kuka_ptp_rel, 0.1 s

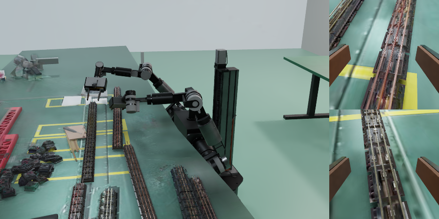R joints 47 90 72 41 66 92 -85, 694 -207 81, 22 78 -58, 97 -24 5, 64. L joints 116 -96 -99 -67 -56 -68 -93, 556 20 81, 19 -80 -57, -98 -15 -12, 64. Torso joints 0. Base. Camera 724 2121 835, -20 -92 -34, -98 22 0

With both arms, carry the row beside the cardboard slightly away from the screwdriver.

R: PTP_REL {A1 -0.43, A2 0.31, A3 0.27, A4 -0.36, A5 0.13, A6 -0.19, A7 0.32}
R: GRIP(64.2)
L: GRIP(64.4)
